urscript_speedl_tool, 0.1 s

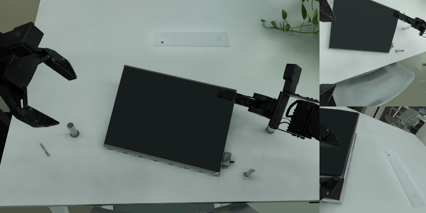R 234 771 456, -62 54 57, 72 68 14, 54. L -169 555 299, 60 79 -10, -18 1 -98, 107. Camera 866, 3 88 47, 100 -4 0

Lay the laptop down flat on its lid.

speedl(in_tool([-0.012, 0.058, 0.078, -0.44, -0.06, 0.19]), a=5) # right
rq_move(102) # right
speedl(in_tool([0.000, 0.000, 0.000, 0.00, 0.00, 0.00]), a=5) # left
rq_move(0) # left
